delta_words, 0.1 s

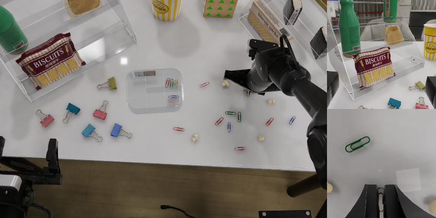R 230 827 380, 2 98 19, 98 2 -22, 4. L -277 672 183, 5 3 100, 100 6 -5, 90. Camera 850, 0 93 36, 100 0 0

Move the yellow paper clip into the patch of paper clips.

R up 10 away 2 tipaway 1 close 2
